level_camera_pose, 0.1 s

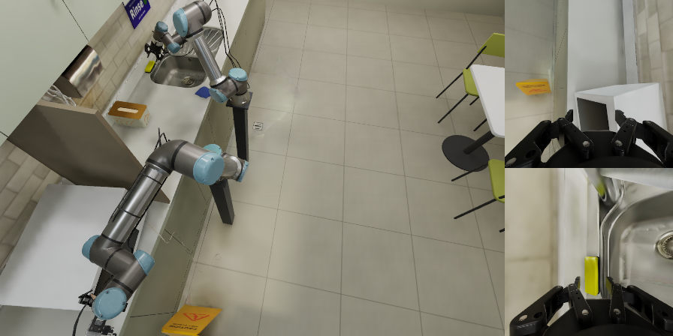R -751 1211 1614, -52 85 10, 83 53 -16, 58. L -544 1017 3, -53 85 1, -83 -52 18, 88. Camera 1293, 0 87 49, 100 0 0
R312803654448585510583553484058 L364754251447585501417448518088

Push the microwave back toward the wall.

L359753251446584501417447519088
